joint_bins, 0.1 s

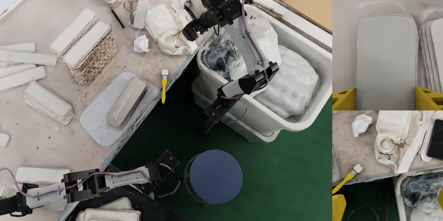R joints -13 76 97 -83 -5 -12, 273 -277 320, 48 -1 -88, 0 -100 2, 94. L joints 57 138 112 -39 10 21, 330 687 43, 38 26 -89, 56 -83 0, 58. Camera -66 243 1260, 19 -19 -96, -72 -70 0

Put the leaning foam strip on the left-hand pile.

128 128 128 128 128 128 255 128 128 128 128 128 128 142
